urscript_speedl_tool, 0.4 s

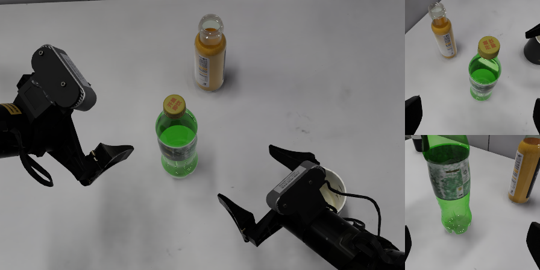R 72 795 257, -66 36 66, 71 3 70, 99. L -128 654 286, 57 72 39, 57 0 -82, 99. Camera 940, 0 93 38, 100 0 0

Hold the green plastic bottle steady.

speedl(in_tool([-0.007, -0.028, 0.056, 0.07, 0.09, -0.04]), a=5) # right
rq_move(0) # right
speedl(in_tool([0.036, -0.018, 0.041, -0.17, 0.04, 0.16]), a=5) # left
rq_move(0) # left
